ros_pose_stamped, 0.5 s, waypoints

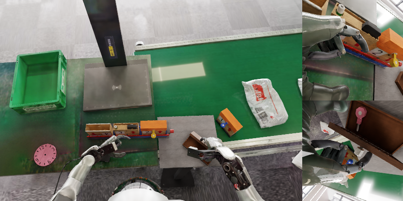R 329 -321 118, -19 13 -97, 98 14 -17, 87, tips 23 96 127, 21 196 117, 2 108 56, -15 114 66, -36 110 60. L 358 107 130, -28 -89 -37, -94 33 -9, 69, tips 22 -101 130, 23 -183 126, 2 -109 60, -15 -115 69, -37 -114 64. Camera 73 -34 1300, 43 -1 -90, -3 -100 -1
right_pose: {position: {x: 0.3286, y: -0.3206, z: 0.1182}, orientation: {x: -0.657, y: -0.745, z: 0.017, w: 0.114}}
right_gripper: {position: 0.0867}
right_thumb: {thumb_x: 0.0229, thumb_y: 0.0961, thumb_z: 0.1270}
right_index: {index_x: 0.0213, index_y: 0.1962, index_z: 0.1175}
right_middle: {middle_x: 0.0018, middle_y: 0.1076, middle_z: 0.0562}
right_ring: {ring_x: -0.0149, ring_y: 0.1143, ring_z: 0.0657}
right_little: {little_x: -0.0360, little_y: 0.1099, little_z: 0.0604}
left_pose: {position: {x: 0.3583, y: 0.1066, z: 0.1302}, orientation: {x: 0.458, y: -0.689, z: 0.355, w: 0.436}}
left_gripper: {position: 0.0692}
left_thumb: {thumb_x: 0.0220, thumb_y: -0.1013, thumb_z: 0.1298}
left_index: {index_x: 0.0226, index_y: -0.1829, index_z: 0.1259}
left_middle: {middle_x: 0.0017, middle_y: -0.1091, middle_z: 0.0602}
left_ring: {ring_x: -0.0148, ring_y: -0.1149, ring_z: 0.0687}
left_little: {little_x: -0.0369, little_y: -0.1143, little_z: 0.0644}

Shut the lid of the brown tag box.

right_pose: {position: {x: 0.3087, y: -0.3021, z: 0.0983}, orientation: {x: -0.656, y: -0.751, z: 0.019, w: 0.069}}
right_gripper: {position: 0.0907}
right_thumb: {thumb_x: 0.0229, thumb_y: 0.0963, thumb_z: 0.1269}
right_index: {index_x: 0.0213, index_y: 0.1954, index_z: 0.1178}
left_pose: {position: {x: 0.3584, y: 0.1068, z: 0.1302}, orientation: {x: 0.458, y: -0.689, z: 0.354, w: 0.436}}
left_gripper: {position: 0.0720}
left_thumb: {thumb_x: 0.0219, thumb_y: -0.1022, thumb_z: 0.1294}
left_index: {index_x: 0.0226, index_y: -0.1824, index_z: 0.1260}
left_middle: {middle_x: 0.0017, middle_y: -0.1091, middle_z: 0.0601}
